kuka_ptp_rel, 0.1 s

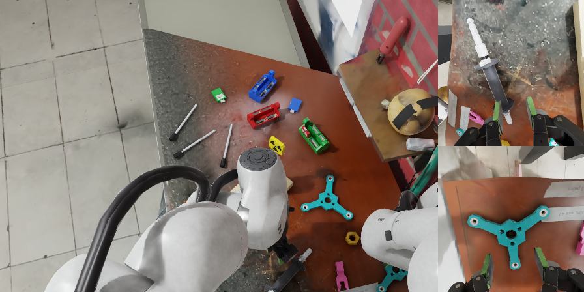R joints -24 -2 -15 -165 -2 163 142, 276 -443 49, 0 0 -100, -5 100 0, 63. L joints -33 18 -11 -128 -17 140 -141, 347 -164 79, -22 -13 -97, 89 37 -26, 38. Camera 2 62 1208, 50 -13 -86, -25 -97 0

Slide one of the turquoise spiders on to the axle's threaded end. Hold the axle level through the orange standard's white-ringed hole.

R: PTP_REL {A1 -0.05, A2 -0.11, A3 0.03, A4 -0.08, A5 -0.08, A6 -0.01, A7 0.06}
L: PTP_REL {A1 -0.50, A2 -0.09, A3 -0.04, A4 -0.73, A5 -0.45, A6 0.76, A7 -1.47}
L: GRIP(38.1)
